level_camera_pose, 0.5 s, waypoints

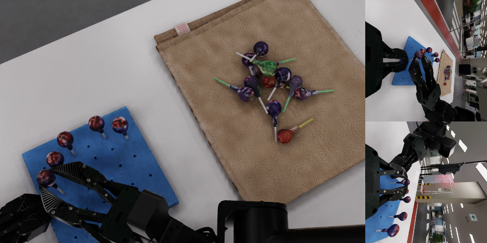R -203 672 202, -89 9 45, 46 5 89, 27. L -214 718 176, 52 62 59, 73 3 -68, 0. Camera 745, 0 91 41, 100 0 0
R449668300411509545546505589027 L446680294552562559573503432000

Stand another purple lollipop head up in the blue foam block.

R452669299411508545546505589000 L446684291550565557574501433000
